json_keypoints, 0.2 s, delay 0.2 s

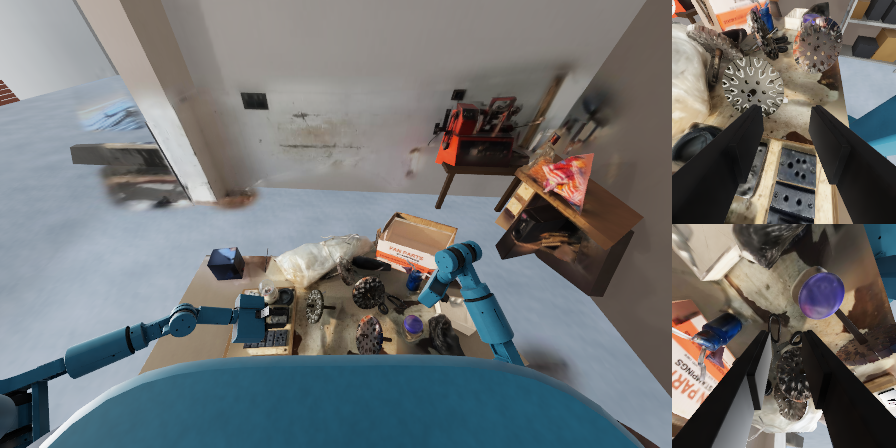R 438 -315 196, 8 10 -99, -76 65 0, 24. L 379 195 159, 18 -79 -58, -97 -23 1, 37. Base. Camera 60 1 936, 72 0 -70, -1 -100 0
{"right": {"points": [427.5, -326.9, 314.9, 454.5, -329.0, 195.9, 420.8, -300.5, 196.0]}, "left": {"points": [356.9, 289.9, 229.0, 350.8, 188.6, 159.0, 406.2, 201.4, 158.6]}, "base": [0.0, 0.0, 0.000]}

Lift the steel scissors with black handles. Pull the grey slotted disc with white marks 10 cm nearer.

{"right": {"points": [427.5, -326.8, 314.9, 454.5, -329.0, 195.9, 420.8, -300.5, 195.9]}, "left": {"points": [356.9, 290.1, 228.9, 351.0, 188.8, 158.9, 405.9, 201.6, 158.5]}, "base": [20.0, -1.0, 0.000]}
